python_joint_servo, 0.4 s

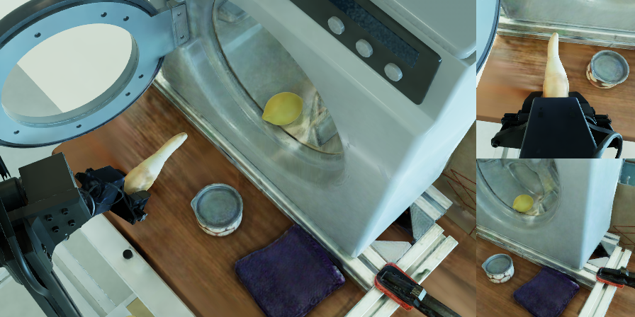R joints 72 10 60 -91 38 147, 157 184 67, 67 9 -73, 15 -99 1, 31. Camera 27 -174 895, 29 32 -90, 75 -67 0
arm.servo_j([1.259, 0.173, 1.044, -1.591, 0.669, 2.569])
arm.gripper.move(0.031)

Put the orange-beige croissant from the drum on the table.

arm.servo_j([1.237, 0.317, 0.976, -1.731, 0.587, 2.648])
arm.gripper.move(0.000)
